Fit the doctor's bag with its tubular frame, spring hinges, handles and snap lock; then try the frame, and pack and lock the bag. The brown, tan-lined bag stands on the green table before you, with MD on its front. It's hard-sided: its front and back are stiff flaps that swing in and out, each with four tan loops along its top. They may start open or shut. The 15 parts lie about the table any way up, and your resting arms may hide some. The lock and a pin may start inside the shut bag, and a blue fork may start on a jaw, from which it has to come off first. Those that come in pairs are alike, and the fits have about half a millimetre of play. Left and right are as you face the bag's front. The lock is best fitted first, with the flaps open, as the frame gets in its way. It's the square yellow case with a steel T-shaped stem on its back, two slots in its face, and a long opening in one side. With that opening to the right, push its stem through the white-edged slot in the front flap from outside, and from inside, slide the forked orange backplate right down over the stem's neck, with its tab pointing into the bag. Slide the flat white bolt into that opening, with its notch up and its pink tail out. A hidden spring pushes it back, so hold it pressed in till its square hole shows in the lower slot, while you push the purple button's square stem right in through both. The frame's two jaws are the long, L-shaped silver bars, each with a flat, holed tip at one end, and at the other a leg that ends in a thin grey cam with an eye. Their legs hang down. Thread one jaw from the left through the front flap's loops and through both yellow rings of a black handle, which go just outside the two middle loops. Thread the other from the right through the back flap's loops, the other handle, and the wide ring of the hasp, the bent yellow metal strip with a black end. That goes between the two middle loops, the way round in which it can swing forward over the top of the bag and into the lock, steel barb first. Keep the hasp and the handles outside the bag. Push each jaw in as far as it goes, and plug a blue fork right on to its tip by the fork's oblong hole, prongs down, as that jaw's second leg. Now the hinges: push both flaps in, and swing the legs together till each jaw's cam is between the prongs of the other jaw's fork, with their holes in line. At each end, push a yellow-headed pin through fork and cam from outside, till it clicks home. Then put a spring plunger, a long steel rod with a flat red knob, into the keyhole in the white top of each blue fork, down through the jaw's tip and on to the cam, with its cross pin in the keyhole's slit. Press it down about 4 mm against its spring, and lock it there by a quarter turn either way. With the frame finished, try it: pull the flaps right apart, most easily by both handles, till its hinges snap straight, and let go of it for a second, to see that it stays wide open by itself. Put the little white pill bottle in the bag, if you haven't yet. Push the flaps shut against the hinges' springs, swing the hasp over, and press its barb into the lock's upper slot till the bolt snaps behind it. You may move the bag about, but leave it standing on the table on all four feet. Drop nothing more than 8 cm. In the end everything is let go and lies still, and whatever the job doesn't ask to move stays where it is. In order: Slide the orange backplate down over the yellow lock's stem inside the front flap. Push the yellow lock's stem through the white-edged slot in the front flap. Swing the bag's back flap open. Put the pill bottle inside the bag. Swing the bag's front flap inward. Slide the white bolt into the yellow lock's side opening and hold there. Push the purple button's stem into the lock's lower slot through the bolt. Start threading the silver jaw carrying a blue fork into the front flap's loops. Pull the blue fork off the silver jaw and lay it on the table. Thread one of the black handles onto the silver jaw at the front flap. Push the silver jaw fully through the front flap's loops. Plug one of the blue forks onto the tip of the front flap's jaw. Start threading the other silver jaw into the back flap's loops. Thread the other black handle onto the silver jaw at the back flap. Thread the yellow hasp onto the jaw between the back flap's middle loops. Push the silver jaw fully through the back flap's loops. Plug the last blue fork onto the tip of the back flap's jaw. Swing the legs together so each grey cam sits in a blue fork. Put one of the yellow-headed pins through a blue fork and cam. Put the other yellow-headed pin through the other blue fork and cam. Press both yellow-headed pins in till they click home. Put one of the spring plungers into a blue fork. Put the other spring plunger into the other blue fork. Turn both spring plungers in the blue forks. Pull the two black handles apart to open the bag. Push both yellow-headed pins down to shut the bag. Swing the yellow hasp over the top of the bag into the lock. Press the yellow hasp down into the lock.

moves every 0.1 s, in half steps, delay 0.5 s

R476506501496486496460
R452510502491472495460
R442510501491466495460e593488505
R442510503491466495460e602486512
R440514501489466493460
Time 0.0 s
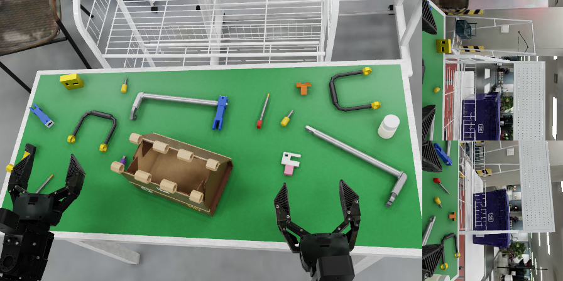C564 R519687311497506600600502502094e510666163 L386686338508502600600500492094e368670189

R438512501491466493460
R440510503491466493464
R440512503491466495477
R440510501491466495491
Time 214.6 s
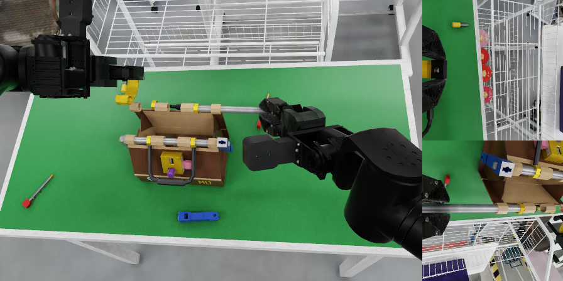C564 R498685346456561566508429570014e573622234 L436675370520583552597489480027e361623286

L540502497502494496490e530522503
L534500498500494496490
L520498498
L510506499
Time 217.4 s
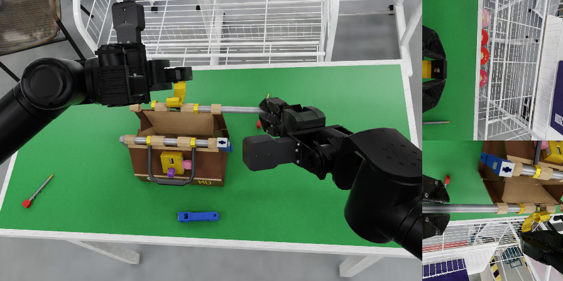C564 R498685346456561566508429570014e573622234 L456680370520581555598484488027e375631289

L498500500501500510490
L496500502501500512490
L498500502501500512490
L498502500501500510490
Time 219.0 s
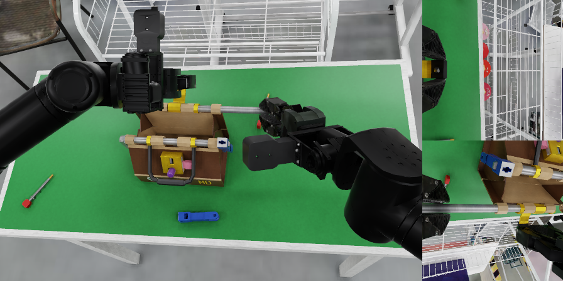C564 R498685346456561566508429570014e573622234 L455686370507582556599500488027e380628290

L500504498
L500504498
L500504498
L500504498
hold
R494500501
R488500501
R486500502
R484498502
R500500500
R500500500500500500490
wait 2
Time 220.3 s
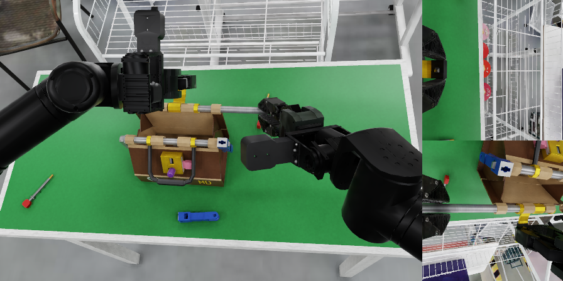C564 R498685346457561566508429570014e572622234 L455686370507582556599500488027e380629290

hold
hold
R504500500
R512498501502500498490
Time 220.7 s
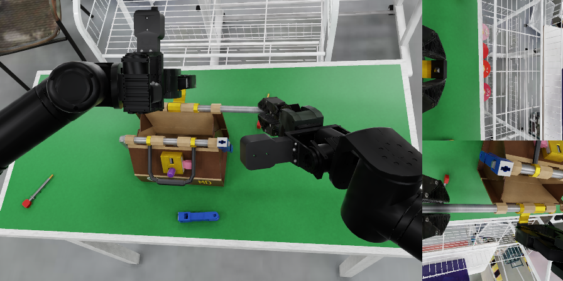C564 R498685346457561567508429570014e572622234 L455686370507582556599500488027e380629290

R512498501
R508498499
R504500500
hold
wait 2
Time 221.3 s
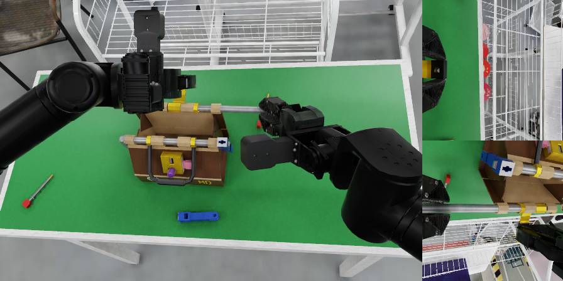C564 R499685346458561567508429570014e572622234 L455686370507582556599500488027e380629290

hold
hold
hold
hold
hold
L500500498
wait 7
R494500501
R488498501
R486498502
R484498502
R482498502
R480498502
R500500500500500500490
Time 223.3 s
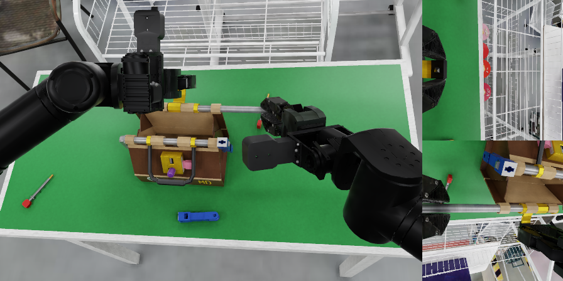C564 R499685346458561567508429570014e572622234 L455686370507582556599500488027e380629290

R500500500
hold
hold
hold
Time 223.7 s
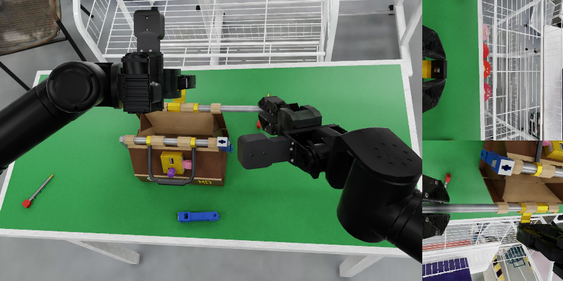C564 R498685347459561567508429570014e572623235 L454686370507582556599500488027e380629290

R490500501
R486500502
R484500500
R480498498
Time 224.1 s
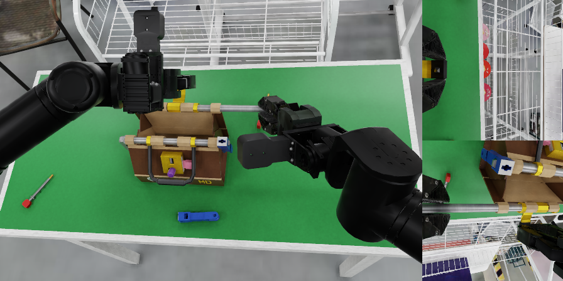C564 R498685347459561567508429570014e572623235 L454686370507582556599500488027e380629290

R500500500500500500490
R500500500
hold
hold
hold
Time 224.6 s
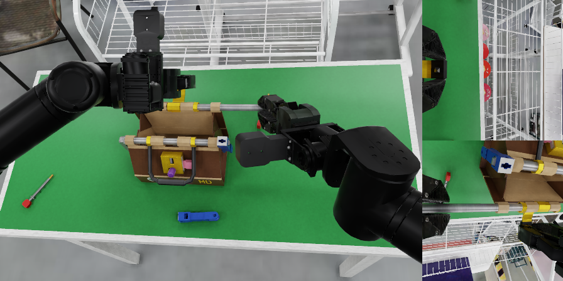C564 R498685348460562568508429570014e571623236 L454686370506582556599500488027e380629290

R506500499500502498490
R512498499
R512498499500502496490
R508498499
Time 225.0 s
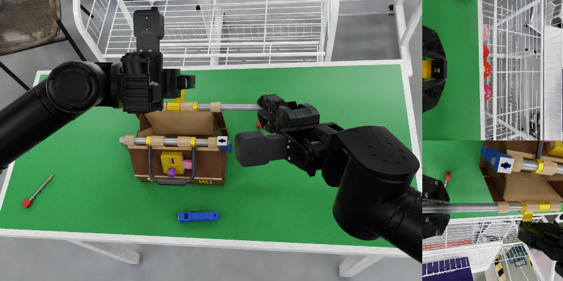C564 R498685348460562568508429569014e571623236 L454686370506582556599500488027e380629290

hold
hold
hold
hold
hold
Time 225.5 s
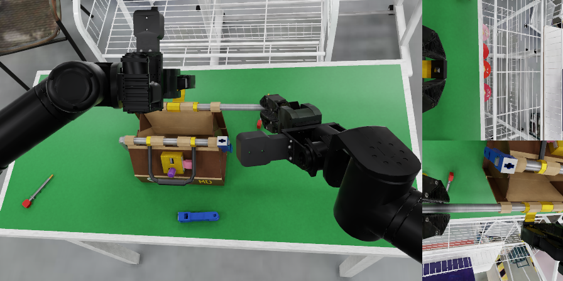C564 R499685348462562568508429570014e572623236 L454686370506582556599500488027e380629290

L500500500500500498490
L496500502500498496490
L496500502
L496500502
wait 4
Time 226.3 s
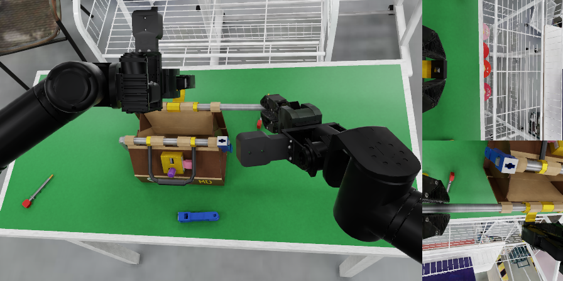C564 R499685348462562568507429570014e572622236 L454686370508583556599499488027e379629290

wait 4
L496500504
L496500504500500498490
L496498504
L496498504
L496498504
L496498504
L496498504
L496498504
L496498502
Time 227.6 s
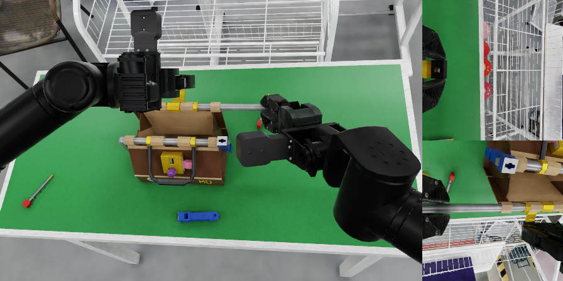C564 R499685348462562568507429570014e572623236 L454687370509583556599498488027e379629290

L496498502
L496498502
L496498502
L496498502
L496498502
hold
L498498500
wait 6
R494500501
R488500501
R486500502
R484500502
R482500502
R484500500
R484500500
R480500500
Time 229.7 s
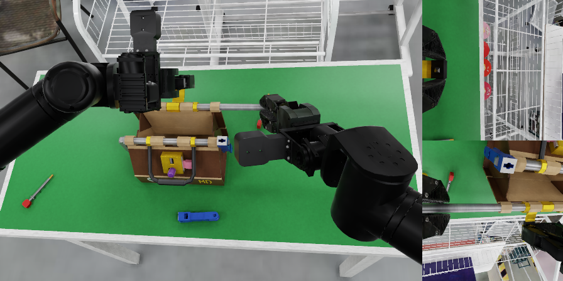C564 R499685348462563568508429570014e571623236 L454687370508583556599498488027e379629290

R480500498
R480500498
R476500499
R473500497
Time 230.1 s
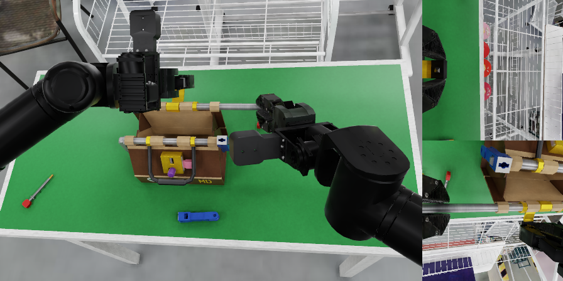C564 R497685348463563568508429570014e571623238 L454686370508583556599498488027e379629290

R471500495498494504490
R465500494498494504490
R465500492498494504490
R500500500500500500490 L504500498
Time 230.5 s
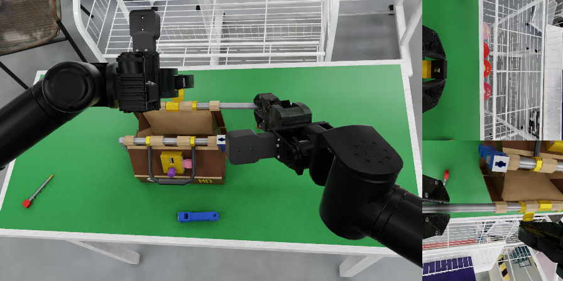C564 R496685349464563569508428569014e570624239 L453686370508583556599498488027e379629290

R500500500 L506500497
L506500497
R494500501 L506500497
R496500498 L506500497
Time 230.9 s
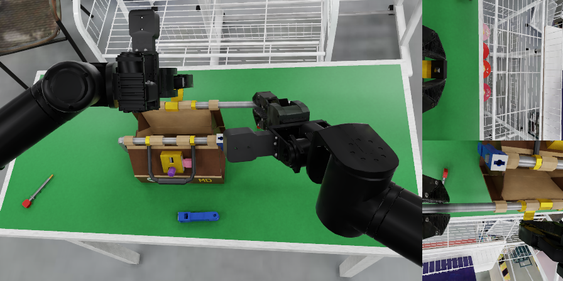C564 R494685350463563569508428569014e569624240 L453686370508582556599499489027e379629290

R496500498 L506500497
R490500499 L504500498
R484500500500498502490 L504500498
R480500500 L504500498
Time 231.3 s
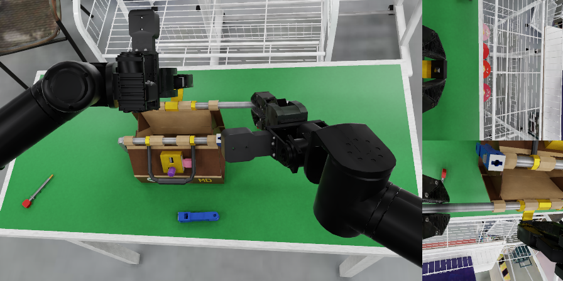C564 R495685350464563569508428569014e569624240 L453686370508582556599499489027e379629290

R478500501 L504500498
R472500499 L504500498
R471500497498494502490 L506500497
R500500500500500500490 L506500497
R500500500500500500490 L506500495
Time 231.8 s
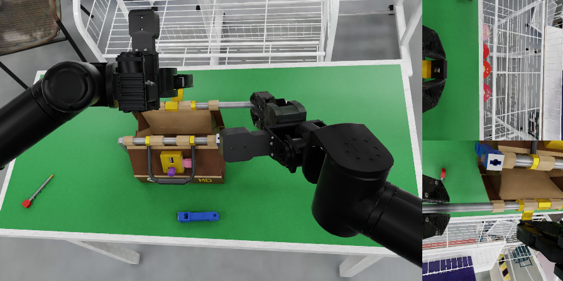C564 R494685350464563569508428569014e569625241 L453686370508582556599498489027e379629290

L504500498
L504500498
L504500498
R492500501 L504500498
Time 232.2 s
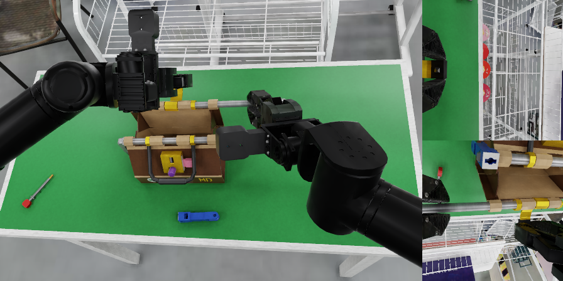C564 R492685351464563569508428569014e568625242 L453686371508582556599498489027e379629290

R486500502 L504500498
R484500500 L504500498
R478500499 L504500496
R473500497 L504500496
R470500497 L506500495
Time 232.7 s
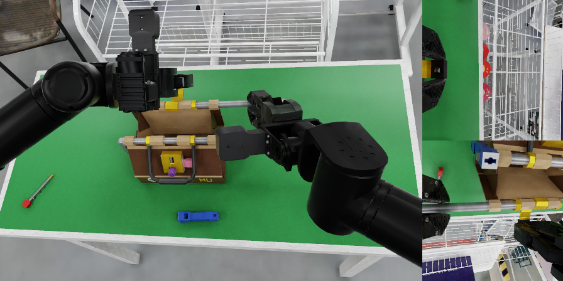C564 R493685351464563569508428569014e568625242 L453686371508582556599498489027e379629290

R471500495 L506500495
R473500497 L506500495
R471500495 L506500495
R475500495 L506500495
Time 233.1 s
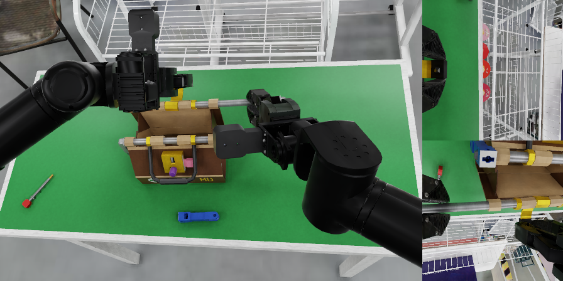C564 R492685352466563570508428569014e567625244 L453686371508582556599498489027e379629290

R483500494 L506500495
R483500494 L506500495
R483500494 L506500495
R483500494 L506500495
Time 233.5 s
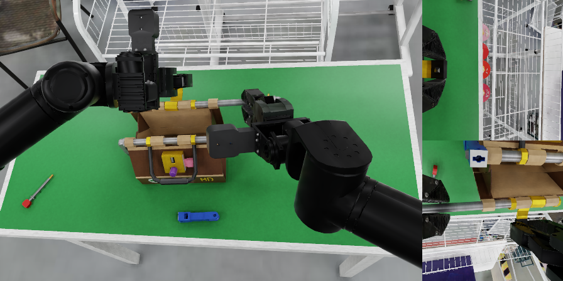C564 R489685352466563570508428569014e566626245 L453686371507582556599499489027e379629290

R483500494 L506500495
R483500494 L506500495
R483500494 L506500495
R489500495 L506500495
R496500496 L506500495
R498500498 L506500495
R502500500 L506500495
R508500501 L506500495
R508500501 L506502495
R508500501 L506502497
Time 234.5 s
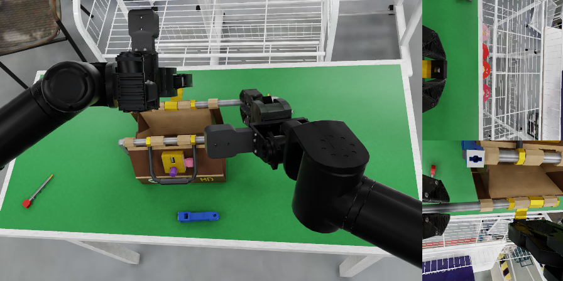C564 R489685352465563570508428569014e566626245 L453686371507582556599499489027e379629290

R508500501 L504500498
R506502501 L504500498
R506502501 L504502498
R506500503 L504502498
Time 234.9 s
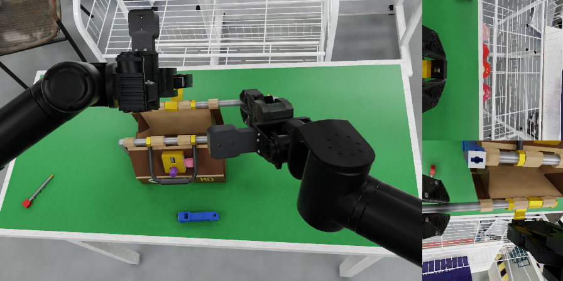C564 R489685352464563569508428569014e566626245 L453686371508582556599498489027e379629290

R506500503 L504500498
R506502501
R506502501 L504500498
R506500501 L504502498
R506500501 L504502498
R506502501
R506502503
R506500503
R506500501 L500500498500496500490
R506502501 L496500500500492500490
R506502501 L494500503500492498490
R506500501 L494498503500492498490
R504502502 L494498503
R504502502 L496498502
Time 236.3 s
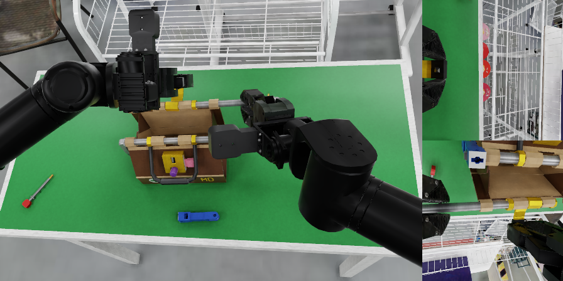C564 R489684352464563569508428569014e567626244 L453686371507582556599498490027e379629290

R504502502
R504502502
R504502502
hold
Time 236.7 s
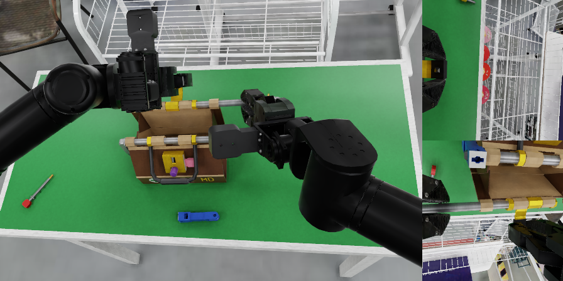C564 R489684352464563569508428569014e567626244 L452686371505582556600498494027e379630290

hold
hold
L498500502
L498500504
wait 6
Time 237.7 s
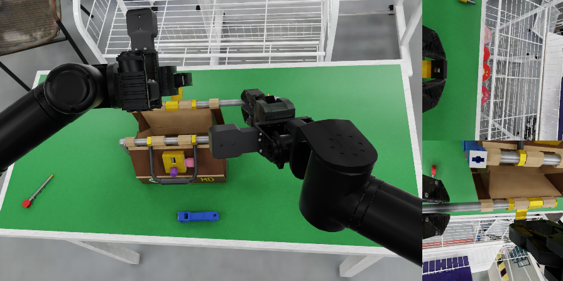C564 R490685352464563569508428569014e567626244 L452686371505583556600497495027e379630290

L500500502500498504490
L498500502501496506490
hold
hold
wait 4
